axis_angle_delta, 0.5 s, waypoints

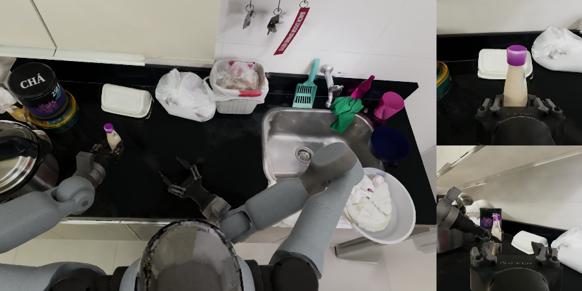R 376 58 374, 72 69 0, 69 -72 2, 74. L 508 258 305, 84 -18 -51, -21 -98 1, 43. Camera -7 3 1296, 44 -11 -89, -6 -99 10

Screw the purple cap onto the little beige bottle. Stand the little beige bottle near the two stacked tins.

right position: -0.1 0.1 0.0; rotation: 0.14 0.54 0.83 0.1; gripper: 7.5
left position: 5.4 9.1 0.3; rotation: 0.01 -0.04 1.00 17.4; gripper: 0.0
